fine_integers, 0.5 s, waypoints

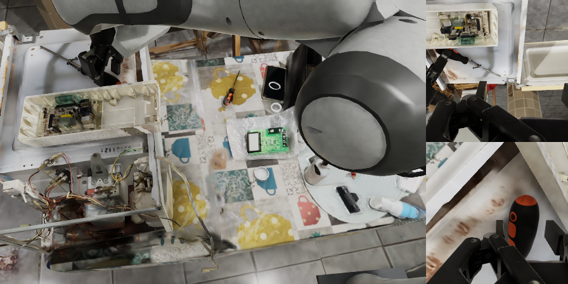R 543 195 332, -13 25 -96, -78 58 25, 53. L 352 402 582, 49 -2 -87, 0 100 -2, 89. Camera 65 10 904, 45 -8 -89, -9 -100 4
54273,19490,33186,13700,-27817,-4422,5319,35219,40208,58194,10,26309,-227,8867

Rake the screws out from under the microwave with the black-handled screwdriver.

54267,19940,31686,13750,-28021,-4463,5332,35219,40208,58195,9,26309,-227,8868
